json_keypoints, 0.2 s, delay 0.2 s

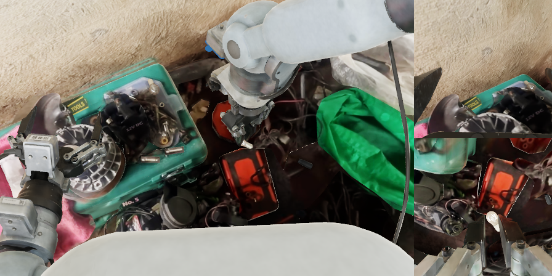R 395 -73 238, -17 3 -98, 55 -83 -12, 15. L 416 210 372, 95 -15 -28, -15 -99 2, 101. Camera 73 9 1207, 32 -2 -95, -5 -100 0
{"right": {"points": [415.5, -76.9, 356.3, 385.3, -58.5, 240.3, 404.7, -87.5, 236.0]}, "left": {"points": [302.6, 227.8, 405.3, 407.6, 150.3, 372.8, 425.3, 270.4, 370.3]}}

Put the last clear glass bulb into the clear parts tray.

{"right": {"points": [428.7, -16.6, 393.8, 417.0, 0.0, 274.6, 427.0, -27.5, 273.4]}}
